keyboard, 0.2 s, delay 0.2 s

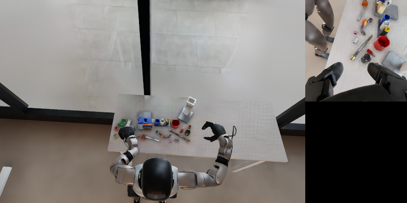R 321 1064 369, -64 77 4, -13 -16 98, 42, tips -13 57 129, -14 108 127, -47 42 59. L -171 1214 399, -33 94 -2, -9 -1 100, 33, tips 7 64 124, 9 105 132, 45 42 56. Camera 1254, 1 88 48, 100 -1 0

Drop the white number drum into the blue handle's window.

R> x3 L> d1 f7 x3
